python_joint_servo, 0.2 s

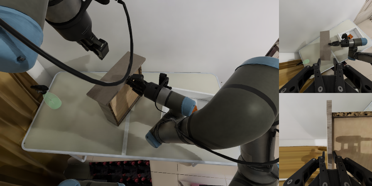R joints -42 -118 -126 66 103 90, 472 119 295, 50 87 0, 0 0 -100, 32. L joints -90 -67 -81 -100 91 32, 359 169 559, 39 0 -92, -49 -85 -21, 50. Camera 5 -1 853, 57 8 -82, 5 -100 -7
right.servo_j([-0.729, -2.064, -2.206, 1.145, 1.803, 1.577])
right.gripper.move(0.032)
left.servo_j([-1.576, -1.169, -1.412, -1.748, 1.596, 0.557])
left.gripper.move(0.050)

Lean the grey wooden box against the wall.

right.gripper.move(0.028)
